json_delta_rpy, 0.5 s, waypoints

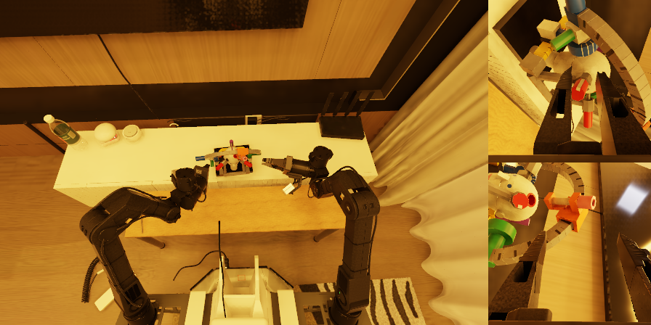R 420 -98 219, 22 98 1, -29 6 96, 59. L 419 120 168, 84 -24 -49, 46 -16 87, 18. Camera 34 -14 982, 45 0 -89, -1 -100 0

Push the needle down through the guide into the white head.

{"right": {"position": {"x": -0.1, "y": 0.0, "z": -0.2}, "grip": 0.59}, "left": {"position": {"x": 10.1, "y": 117.4, "z": -37.7}, "rotation": {"roll": 29.0, "pitch": 11.2, "yaw": -8.6}, "grip": 0.16}}
